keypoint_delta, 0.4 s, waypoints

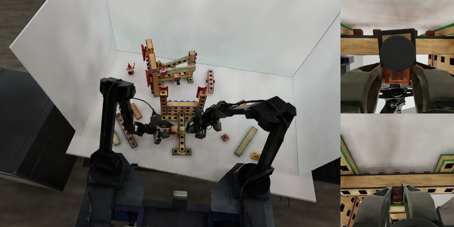R 98 932 440, -50 87 0, -3 -2 -100, 13. L 25 933 440, 94 33 9, -9 0 100, 31. Camera 996, 1 87 50, 100 -1 0

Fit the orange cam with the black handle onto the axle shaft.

R494497496496497485497498511 L500511510510487452502486514
